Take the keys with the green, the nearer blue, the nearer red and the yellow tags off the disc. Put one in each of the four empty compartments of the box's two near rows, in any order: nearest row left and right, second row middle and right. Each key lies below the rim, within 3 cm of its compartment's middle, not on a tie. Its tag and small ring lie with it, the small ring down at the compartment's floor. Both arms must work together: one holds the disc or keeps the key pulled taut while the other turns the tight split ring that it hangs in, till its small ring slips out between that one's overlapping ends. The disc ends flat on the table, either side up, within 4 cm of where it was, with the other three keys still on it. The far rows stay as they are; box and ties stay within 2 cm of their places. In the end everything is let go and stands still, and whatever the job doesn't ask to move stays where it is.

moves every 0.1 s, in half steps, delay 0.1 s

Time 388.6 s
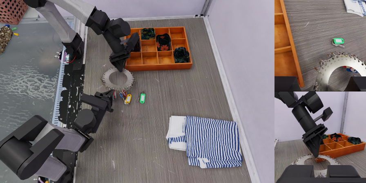C564 R469682343537499593593499463001 L477692376544579458474467409027

R488558491479498515499 L503494486492502498490
R488556491479498513499 L503494488492502498490
R488554491481498513499 L503494486492502500490
R490550492481498511499 L503492486492502498490
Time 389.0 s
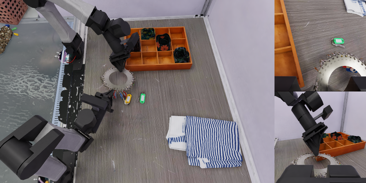C564 R469683343537500593593499463001 L477692376544579458474467409027

R490548492483498511499 L503492486492502498490
R490548492483498511499 L503492486492502498490
R490548492483498511499 L503492486492502498490
R490548494483498511499 L503492486492502498490
R490548494483498511499 L503494486492502498490
R490546494483498511499 L503492488492502498490
R490546492483498511499 L503492488492502500490
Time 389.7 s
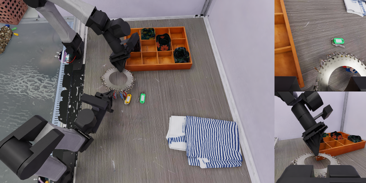C564 R469684343537501593593499463001 L477692376544579458474466410027

R490544492483498511499 L503492488492502500490
R490544494483498511499 L503490488492502500490
R490544494483498511499 L503492488494502500490
R490544494486498509499 L503492488494502500490
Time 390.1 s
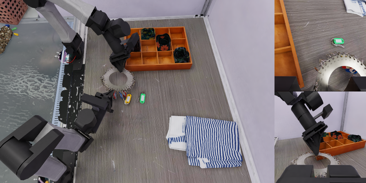C564 R469684343537501593593500463001 L477692376544579458474466410027

R490542494486498509499 L503492488494502500490
R492542494486498509499 L503490488494502498490
R492542494486498509499 L503490488494502498490
R490528490486498509514 L502490490494502500490
R489516487486498509511 L503490488494502500490
R485516479486498509509 L502490490494502498490
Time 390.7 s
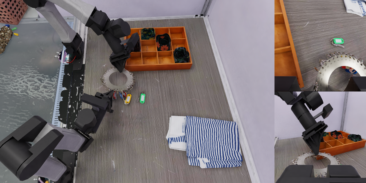C564 R468684343537503593593500463008 L477692375544578456473464410027

R485514475490498508500 L506496502
R489522475482500509500 L506500510506496498490
R491526478473500511500 L505504516510496498490
R495524480463500514500 L507504522514494497490
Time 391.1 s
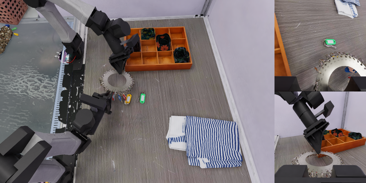C564 R467683340536507593593501463011 L477690372543575450471459414027

R499522482455498516500 L507502524516494495490
R499524484449498520500 L507500528520494493490
R497534478443500521500 L507498530524494491490
R493544476439500523500 L506494534529494489490
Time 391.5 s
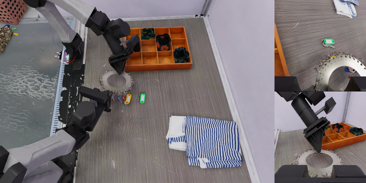C564 R467680340535521591594500465011 L476690371542575449470458414027

R489546475437500523500 L508492540531492489490
R489540477439500521500 L508490544535492490490
R489536479439500521500 L506490546535492488490
R489536481437500521500 L504492546537492488490
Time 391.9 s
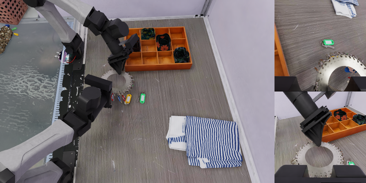C564 R467680340530544584594501465011 L476688370545576452469463413027

R489534479437500519500 L502494550537492490490
R491530480439500519500 L504496550536492492490
R491526478441500517500 L506496552534492492490
R493524476441500517500 L506496550532492492490
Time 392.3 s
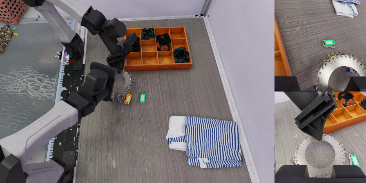C564 R467680342525564573594502466011 L476687371547577456467469411027

R493522478441500515500 L506496548530492491490
R493524478441500515500 L506496546528494491490
R495526478443498515500 L506498544526494493490
R495528476443498515500 L508498542524494493490
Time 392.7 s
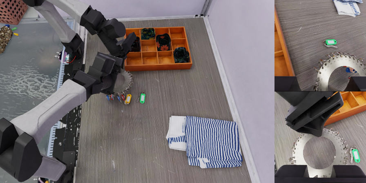C564 R467681344518583554594502466011 L476687372548578459467473410027

R495526474443498515500 L506498542524494493490
R493522474447498514500 L506498542524494493490
R491518472453496512500 L506498542524494493490
R491514470466496506500 L506498540524494495490
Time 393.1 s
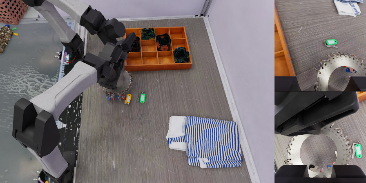C564 R468683345510593534594502466011 L476687372548578460467474409027

R491510470476498503500 L508496540522494495490
R493510472482498501500 L508496540522492493490
R497508480486498499500 L510496541522492493490
R499508486490498500500 L510496541522492493490
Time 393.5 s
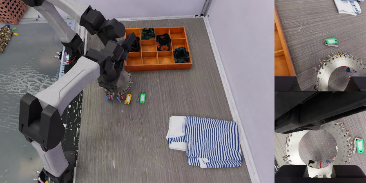C564 R467684343508596526594502466011 L475687372548578460467474409027

R501506488490498498500 L510496541522492493490
R501506488490496498500 L510496541522492493490
R501506488490498498500 L510496541522492493490
R501506488490498498500 L510496541522492493490
R503506488490498498500 L510496541520492493490
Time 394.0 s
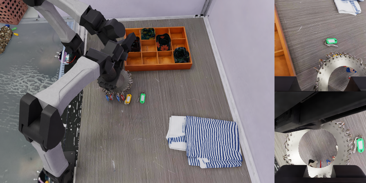C564 R466684343507596526594502466011 L475686372548579461466475409027

R503506488490498498500 L510498537518492495490
R503508484490498500500 L507502530514492497490
R501510484488498499500 L507506526514492497490
R501510482488498499500 L507506526512492497490
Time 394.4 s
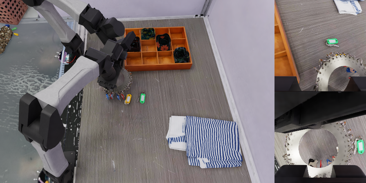C564 R466683344508596527594502466011 L475685373549579463465478409027

R499510484488498499500 L507506524512492499490
R503508488492498498500 L505506520508494498490
R504508492492498498500 L505506518508494498490
R506508494494498498500 L505506518508494498490
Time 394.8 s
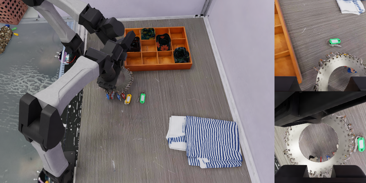C564 R466683342507597525594502466011 L476685374550579465466481408027

R504508494494498498500 L505506518508494498490
R504508494494498498500 L505506518508494498490
R504508494494498498500 L505506516508494498490
R504508494494498498500 L505506516508494498490
R504508494494498498500 L503504514506496500490
R504508494494498498500 L503504512504496500490
R504508494494498498500 L503504512
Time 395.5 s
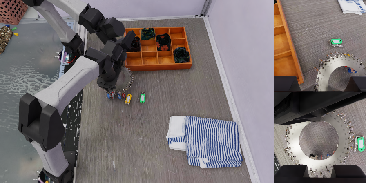C564 R466683342507597525594502466011 L476686375550580467467482407027

R504506496 L504504510
L502504510
L502504508
L502504508
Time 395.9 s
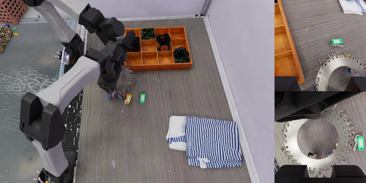C564 R466685341507597522594500467011 L476686376551580467467482407027

L502504508
R502504502 L502504508
R500508502 L502504508
R500512502 L502504508
R500516502500502500500 L502504508
R500520502 L500504506
R500524502 L500504504
R500526502 L498504502
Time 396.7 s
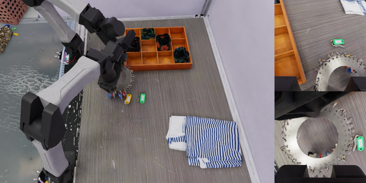C564 R466685341508597522594500467011 L477686376551580468468483407027

R502524504 L498504502
R502520504
R500516504
R498512502
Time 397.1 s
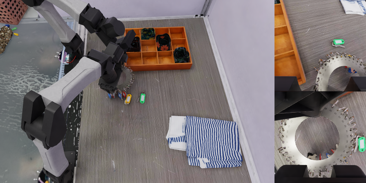C564 R467687342508597522594500467011 L477686376551580468468483407027

R498512500
R500512500
R500512500
R498510500
R498510500
R498510500
R498512500
R498510500
R500510500
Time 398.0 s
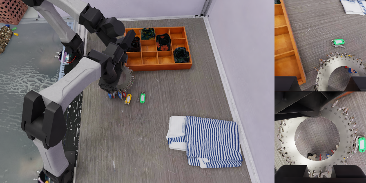C564 R467688342508597522594500467011 L477686376551580468468484407027

R500508500
R500506500
R498508500
R498506500
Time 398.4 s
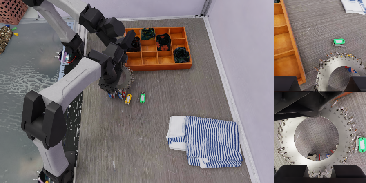C564 R467688342508597522594500467011 L476686377551580469468484407027

R498506500
R500506500
R500506500
R500506500
R498506500
R498506500
R498506500
R500506500
R500506500
R498504500
R498504500
R498504502
R498504504
R498504504
R500502504
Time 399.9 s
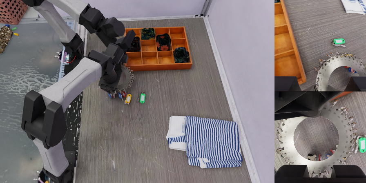C564 R467688342508597522594500467011 L476686377551580469468484407027

hold
hold
hold
hold
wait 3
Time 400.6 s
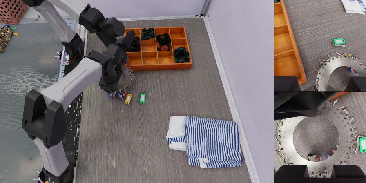C564 R467689342508597521594500466011 L476686377551580469468484407027

hold
hold
R500498502502502498488
R500498500502502498488
R500496502 L498502502502500502490
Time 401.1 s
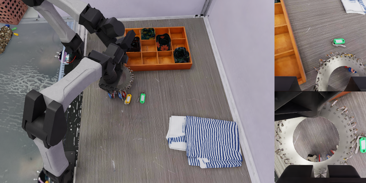C564 R467689342508597521594500466001 L476686377551580469468484407027

R502494504504500498500 L496506504
R505488512514500495500 L494508506504500504490
R509484522527500489499 L492512508506502504490
R509478526537502486499 L488514507506502506490
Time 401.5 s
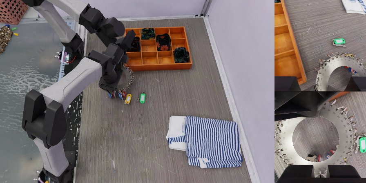C564 R467689342508597521594500465001 L476686377551580469468484407027

R511466527547502482499 L486514505506502508490
R511458527551502480499 L486512503504502508490
R513456529555502479499 L488512505504502508490
R513456531557500477499 L488512505504500508490
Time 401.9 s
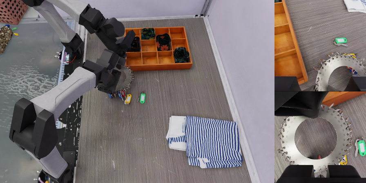C564 R466690343515592536593499464001 L476687378551581470468486406027

R512458533559498477499 L488512503504500508490
R514458533559498477499 L490510504502500506490
R516454533561498479499 L490510506502500506490
R516450533561498479499 L492510504502500506490
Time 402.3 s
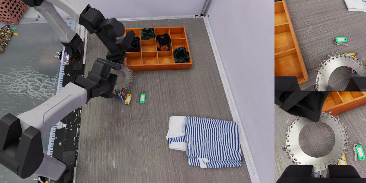C564 R466690343523581554593498464001 L476687378551581471468486406027

R519446531563498477499 L490510504502502506490
R519442531563498475499 L490510502502502506490
R519438531563498475499 L490510502502500506490
R519434529563498473499 L490510502504500506490
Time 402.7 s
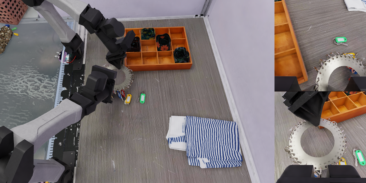C564 R466691343528566570593499464001 L476687378551581470468486406027

R517430529565498473499 L490510504504500506490
R517426527567498473499 L492510506504500506490
R517422525567498471499 L492510506504500506490
R515418523567498471499 L492510506504500506490
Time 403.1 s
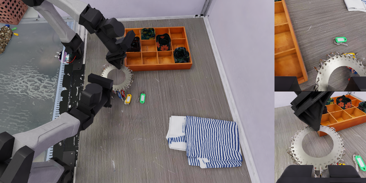C564 R466691344532548582593499463001 L476687378551581470468486406027

R515414521570498469499 L492510506504500506490
R513422519565498471499 L494508504502498504490
R513432515563498471499 L498504504
R512442511553498474499 L500502502500498502490
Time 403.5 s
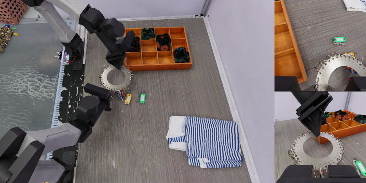C564 R466692344535528589593500463001 L476687377550581470468485407027

R508448506545498478499
R506454504537498484499 L500500500
R504460502531500485499 L500498498
R504462500527500487499 L502498496
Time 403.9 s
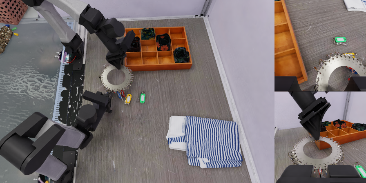C564 R466693345536514592593500463001 L476687377550581470468485406027

R502466498518500491499 L502496496498500500490
R502472496512500495499 L504494496
R502480496508500496499 L504494494496500498490
R500484494506500496499 L506492494
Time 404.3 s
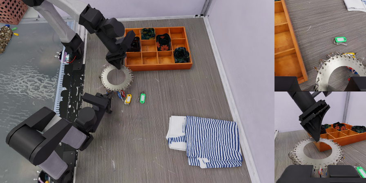C564 R466693345537509593593501463001 L476687377550581470468485406027

R500484494506500496499 L506492492
R502484494506500496499 L506492492
R502484494506500496499 L506492494
R502484496506500496499 L506492494
R502484496504500496499 L506492494
R502484494504500496499 L506492494
R502484494504500496499 L506492494
R502484496504500496499 L506492492
R502484494504500496499 L506492494
R502484494504500496499 L506492494
R502484494504500496499 L506492494
R502484494504500496499 L506492494
R502484494504500496499 L506492494
R502486496504500496499 L506492494
